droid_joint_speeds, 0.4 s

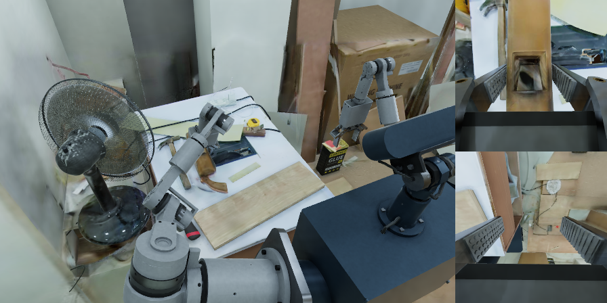R joints -60 80 119 -105 18 140 -1, 455 -415 113, -1 0 -100, -2 -100 0, 81. L joints 19 99 -58 -61 -25 94 -52, 627 132 108, 41 -2 -91, -6 -100 0, 64. Camera -197 368 939, 66 -28 -69, -39 -92 0

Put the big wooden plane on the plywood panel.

[0.00, 0.00, 0.00, 0.00, 0.00, 0.00, 0.00, 0.00, 0.23, 0.22, 0.19, -0.73, 0.19, 0.59, -0.57, 0.71]
